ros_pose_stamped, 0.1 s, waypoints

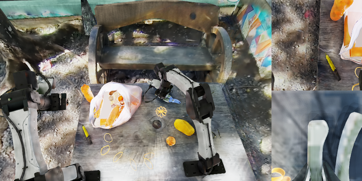R 413 -167 31, -3 2 -100, 75 -66 -4, 15. L 276 357 299, 45 1 -89, 0 -100 -2, 98. Camera -98 24 929, 54 -3 -84, -9 -100 -2
right_pose: {position: {x: 0.4126, y: -0.1674, z: 0.0313}, orientation: {x: -0.912, y: -0.410, z: 0.008, w: 0.016}}
right_gripper: {position: 0.0154}
left_pose: {position: {x: 0.2761, y: 0.3567, z: 0.2986}, orientation: {x: -0.972, y: 0.004, z: -0.234, w: 0.008}}
left_gripper: {position: 0.0982}

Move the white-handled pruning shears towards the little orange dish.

right_pose: {position: {x: 0.4176, y: -0.1617, z: 0.0563}, orientation: {x: -0.913, y: -0.407, z: -0.025, w: 0.017}}
right_gripper: {position: 0.0000}
